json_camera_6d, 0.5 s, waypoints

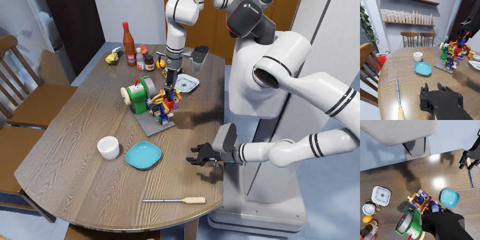R -40 -105 881, -12 62 78, -32 72 -62, 26. L 46 125 816, -72 13 68, 42 -70 58, 38. Camera 807, -1 -70 -71
{"right": {"position": [-0.040, -0.105, 0.881], "rotation": [0.940, 0.323, -0.111, -0.319, 0.716, -0.621], "gripper": 0.026}, "left": {"position": [0.046, 0.125, 0.816], "rotation": [-0.548, -0.706, -0.448, 0.422, -0.696, 0.581], "gripper": 0.038}}

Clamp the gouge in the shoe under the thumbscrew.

{"right": {"position": [-0.040, -0.105, 0.881], "rotation": [0.940, 0.322, -0.110, -0.318, 0.717, -0.620], "gripper": 0.019}, "left": {"position": [0.087, 0.273, 0.805], "rotation": [-0.717, -0.511, -0.474, 0.017, -0.692, 0.721], "gripper": 0.038}}
